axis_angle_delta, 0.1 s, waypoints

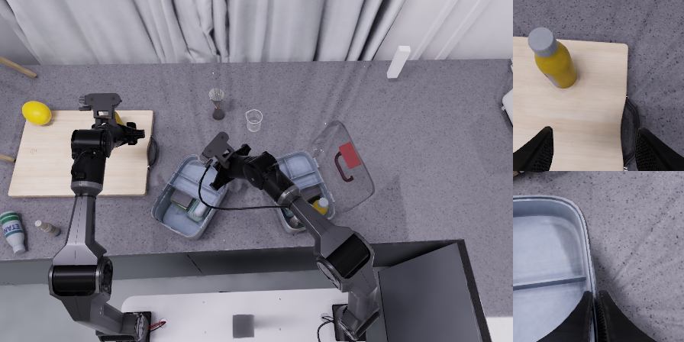R 396 55 92, 36 49 -79, 79 -61 -1, 3. L 467 302 165, 56 6 -83, 4 -100 -4, 55. Camera -1 0 1013, 38 -5 -92, -4 -100 4

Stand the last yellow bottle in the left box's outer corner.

right position: 0.0 0.0 -0.3; rotation: -0.84 0.27 0.47 1.9; gripper: 0.0
left position: 6.4 5.7 0.4; rotation: -0.25 -0.78 0.57 7.6
